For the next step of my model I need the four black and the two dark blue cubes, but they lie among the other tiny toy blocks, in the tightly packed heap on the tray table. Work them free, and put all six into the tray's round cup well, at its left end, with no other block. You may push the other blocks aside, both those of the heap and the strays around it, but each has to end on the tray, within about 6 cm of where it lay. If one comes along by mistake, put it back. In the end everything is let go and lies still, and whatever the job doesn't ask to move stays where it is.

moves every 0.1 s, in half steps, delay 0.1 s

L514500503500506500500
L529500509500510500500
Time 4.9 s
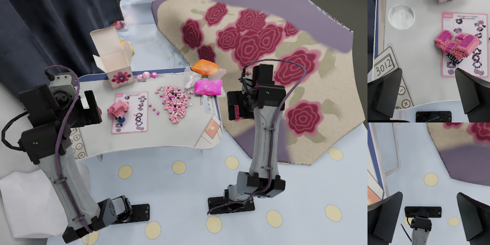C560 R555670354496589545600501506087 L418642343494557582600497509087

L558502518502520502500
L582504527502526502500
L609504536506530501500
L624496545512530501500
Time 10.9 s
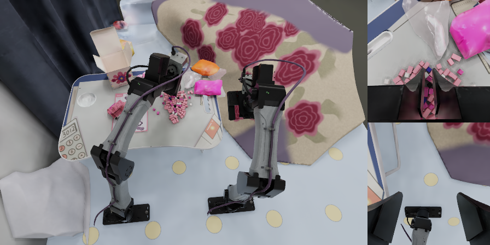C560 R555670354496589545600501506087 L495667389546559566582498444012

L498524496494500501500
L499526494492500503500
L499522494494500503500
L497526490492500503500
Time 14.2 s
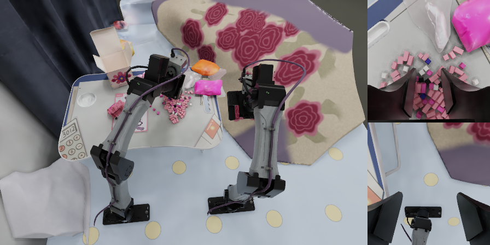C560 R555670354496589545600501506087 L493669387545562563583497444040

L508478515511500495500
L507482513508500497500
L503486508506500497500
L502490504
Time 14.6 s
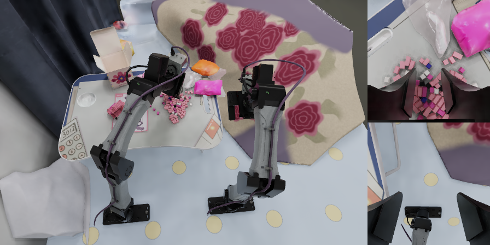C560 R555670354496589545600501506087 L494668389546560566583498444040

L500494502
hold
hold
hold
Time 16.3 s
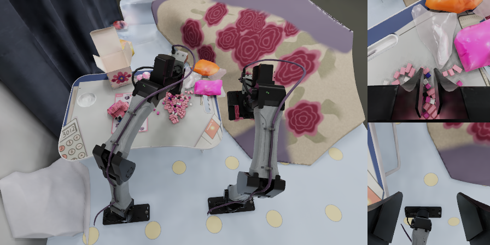C560 R555670354496589545600501506087 L496667392538555574589498455016

L497526494492502503500
L495520491492502503500
L495522491492502503500
L495526491492502503500
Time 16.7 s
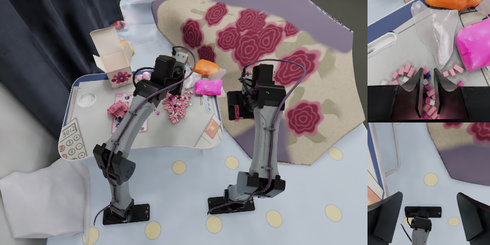C560 R555670354496589545600501506087 L496668392538556573589498455016

L495532491489502505500
L495524491492502503500
L493524489492502503500
L495524489492502503500
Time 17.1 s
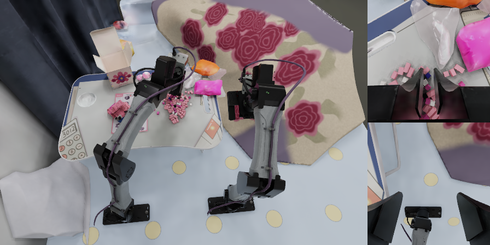C560 R555670354496589545600501506087 L496669392538557573589498455016

L493524489489502505500
L492524485489502505500
L492524485489502505500
L492524485489502505500
L492522485489502505500
L494522485489502505500
L496522485489502505500
L498520486491502505500
L497520488491502505500
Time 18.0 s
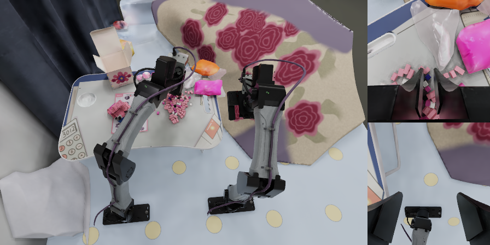C560 R555670354496589545600501506087 L496670392538556573589498455016

L495518487492502503500
L497510494
L500506496
L503506494
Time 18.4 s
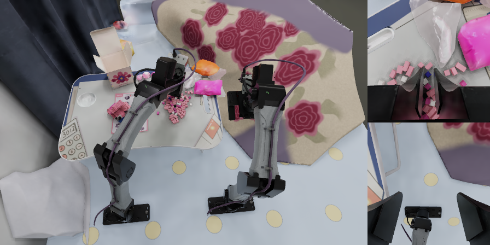C560 R555670354496589545600501506087 L496671391537559572589498455016

L500506496
L500506496
L500506496
L502504496
L500504496
L500504498
L500504498
L500504496
L500504498498500502491
L500504498498500502491
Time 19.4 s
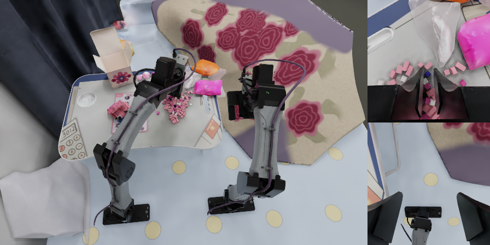C560 R555670354496589545600501506087 L496671391538559572589498455014

L500504498
L500504498
L500504498
L500504498
L500490500502498500500
L502476502504498498500
L504460504509498495500
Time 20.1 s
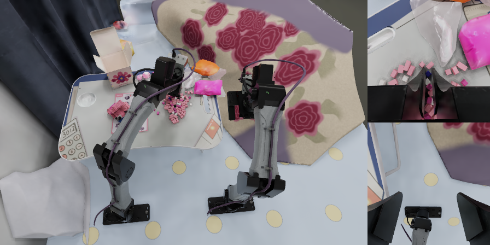C560 R555670354496589545600501506087 L495671391538559571589498454010

L503446508513498493500
L506426517521498490500
L510408523528496487500
L498396522532494485500
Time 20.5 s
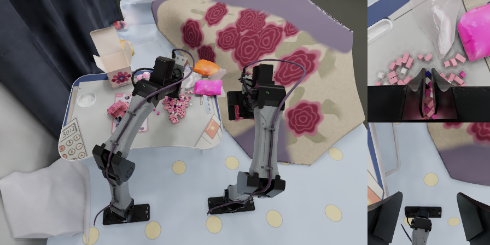C560 R555670354496589545600501506087 L494671388537563568589498454010

L488382521538492484500
L460366518542486482500
L431348509546482481500
L403338504548476481500
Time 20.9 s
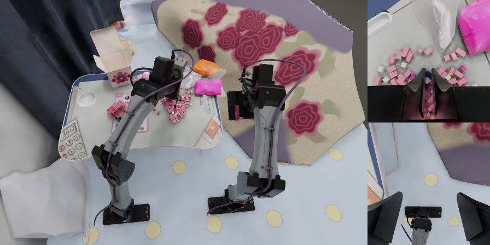C560 R555670354496589545600501506087 L492671386536565567589497455010

L387334504550472481500
L400348510548474483500
L414370515544476487500
L436388519541480488500
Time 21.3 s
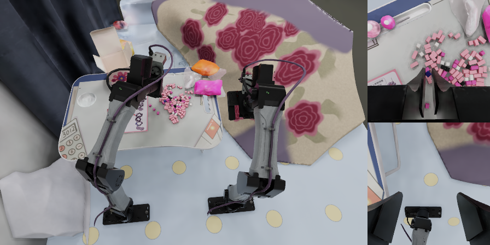C560 R555670354496589545600501506087 L475661383529561574594497465010

L448396521539482490500
L468396521541488490500
L482390522543490491500
L488388523545492491500
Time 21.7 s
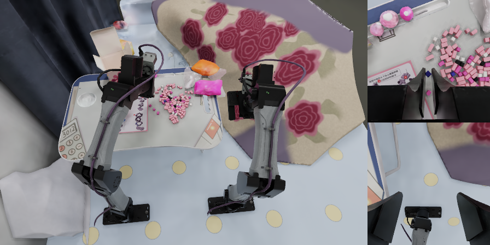C560 R555670354496589545600501506087 L468662382525562574596497470010

L491386523545492491500
L491388523545492491500
L491388525545492489500
L491392527543494491500
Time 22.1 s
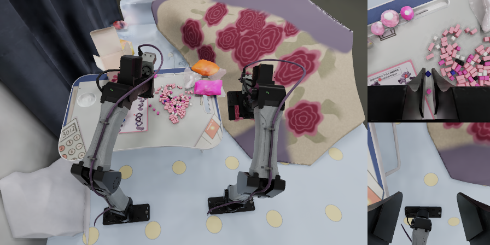C560 R555670354496589545600501506087 L468660381525561575596497471010

L494408534539494490500
L500426540533494491500
L504442541529496493500
L504452535525498495500
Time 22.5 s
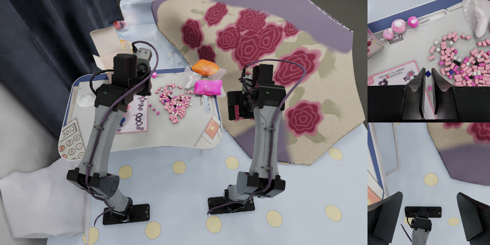C560 R555670354496589545600501506087 L466653381525554580596498472010

L505466529519498496500
L506474523514500498500
L504482517510500497500
L503492510
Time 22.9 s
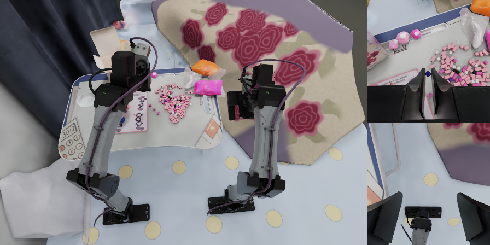C560 R555670354496589545600501506087 L467648384525547585596498473010

L503502506
L502508502
L502510500
L502512500
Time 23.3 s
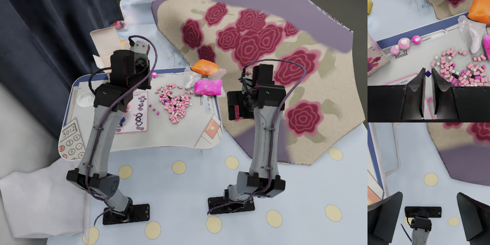C560 R555670354496589545600501506087 L467646385525544586596498473010

L500512500
L500512498
L500512500
L500512500
L500512500
L500512500
L500510500
L500508500
L500504498
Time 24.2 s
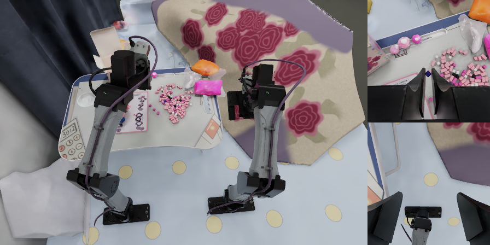C560 R555670354496589545600501506087 L467647385525544586596498473010

L500504500
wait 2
L484502498498496500500
L468500497498492500500
L436498493498484502500
L413496487498480502500
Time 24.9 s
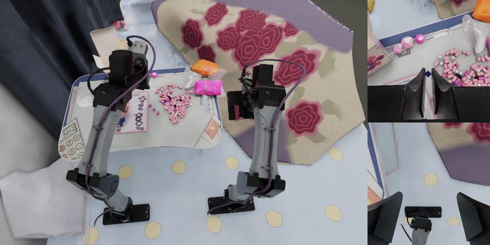C560 R555670354496589545600501506087 L464647386523545587597498476010

L380494479496472502500
L358490471496466500500
L347488464496462500500
L349492462496462500500
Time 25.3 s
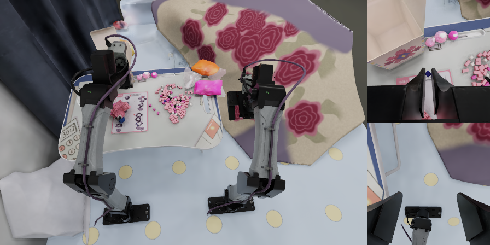C560 R555670354496589545600501506087 L439649387503548588600498497010

L355508466490462499500
L358524471486464499500
L366546478480466496500
L371564488476468495500
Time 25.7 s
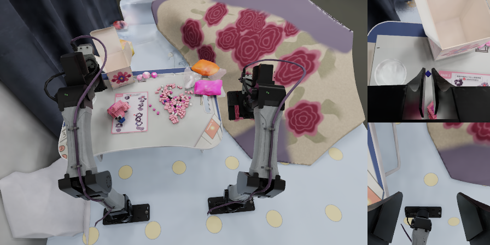C560 R555670354496589545600501506087 L413652383483552584598498521010

L396586499473476493500
L419590501471482491500
L454580501475490491500
L474574499477494491500
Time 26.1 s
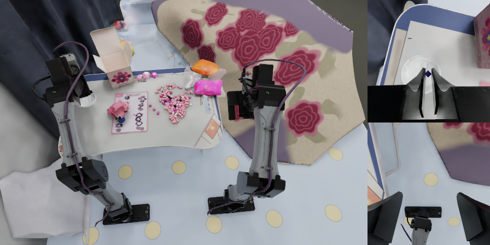C560 R555670354496589545600501506087 L397665384475563574594498533010

L490558499481498494500
L498552496483500494500
L501542494487500495500
L503532492488500497500
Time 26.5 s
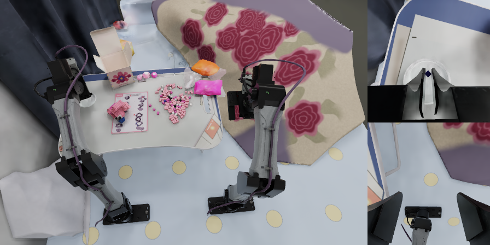C560 R555670354496589545600501506087 L394673385476569568594498535010

L503522492490500497500
L503518494492500497500
L503516494492502497507
L503516494492502497507
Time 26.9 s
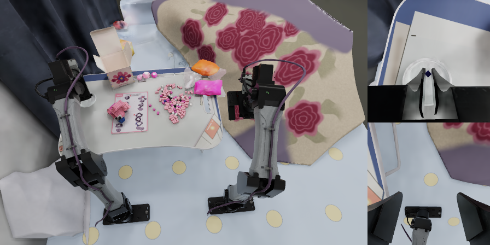C560 R555670354496589545600501506087 L394673385476569568594498535010

L503514494494502497505
L502508496
hold
hold
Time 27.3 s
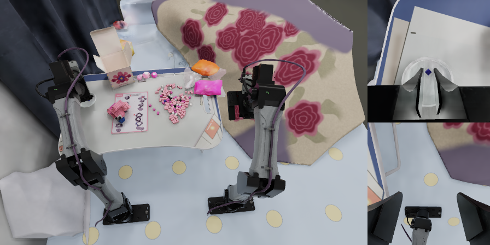C560 R555670354496589545600501506087 L395675384477571566593498535016

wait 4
L502484498504500502500
L504468498508500503500
L517438496515500506500
L529406493523502509500
L565372491533504514525
L598342486540506516525
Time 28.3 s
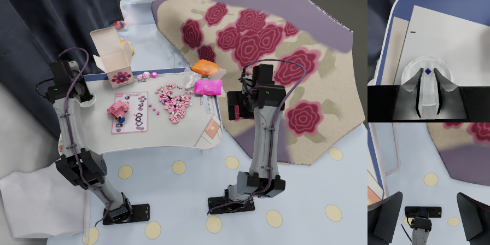C560 R555670354496589545600501506087 L395674384477571566594498535021

L633338482543508515515
L647348481541510510500
L643380479533506508500
L637406480528504505500
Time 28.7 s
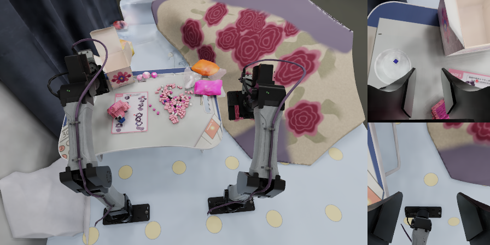C560 R555670354496589545600501506087 L418657384481559578597499524040

L635428478522502502500
L635434476522502502500
L633440476522502500500
L631446478522502498500
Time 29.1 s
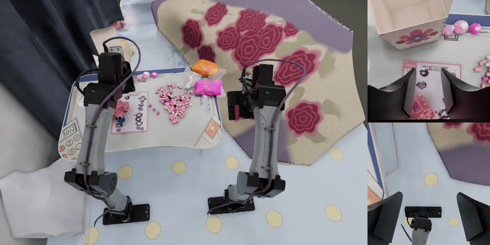C560 R555670354496589545600501506087 L445654383489556582599501513040

L629458482518502498500
L630470490517502496500
L631494498511500495500
L630518504505500494500
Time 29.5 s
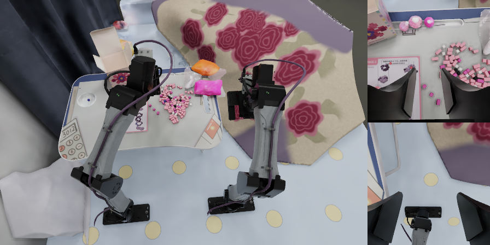C560 R555670354496589545600501506087 L470651379497552586600501503040

L616532506501498494500
L598532506499496492500
L570528505499494492500
L552524505499494492500
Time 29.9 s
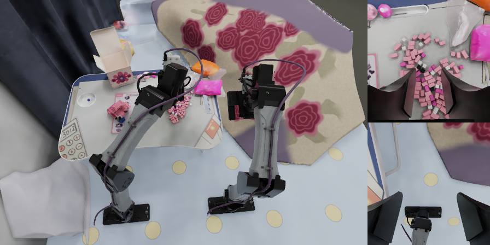C560 R555670354496589545600501506087 L490662380502557582600501497040

L532518503499494492500
L522514502499494494500
L516504502500496496500
L514500499
